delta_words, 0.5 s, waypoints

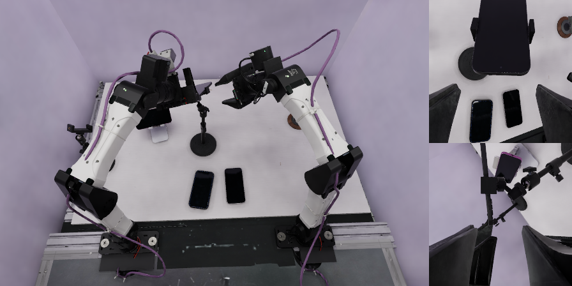R 24 625 568, -53 68 51, 37 73 -58, 52. L -100 638 552, 33 63 70, 92 -39 -8, 87. Camera 963, -1 85 52, 100 1 0

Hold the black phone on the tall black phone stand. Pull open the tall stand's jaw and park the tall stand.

R left 16 down 7 away 28 tipnear 1 cw 2 tipleft 3 close 1 L open 1
